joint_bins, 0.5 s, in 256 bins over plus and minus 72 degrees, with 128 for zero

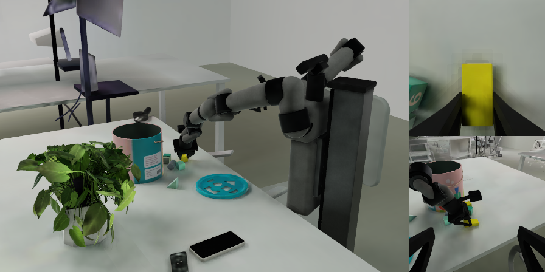R joints -21 126 -45 -145 80 -39 -18, 402 -224 254, 78 61 -15, 62 -79 -1, 88. L joints -73 -5 -92 -34 87 30 -11, 590 -34 18, 39 -34 -86, -66 -75 0, 29. Camera -660 1527 845, 55 -76 -34, -81 -59 0

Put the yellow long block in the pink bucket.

128 128 128 128 128 128 128 253 107 143 125 105 136 135 130 52
